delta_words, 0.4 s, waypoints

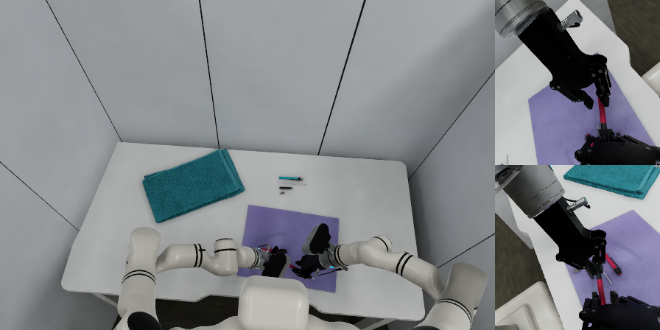R 153 1238 316, -51 86 10, 49 19 85, 25. L 101 1249 338, 51 84 19, -45 45 -77, 9. Camera 1316, 0 87 48, 100 1 0

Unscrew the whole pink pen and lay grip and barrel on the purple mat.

R left 11 down 14 away 3 tipaway 0 close 25 L right 0 tipaway 0 close 9
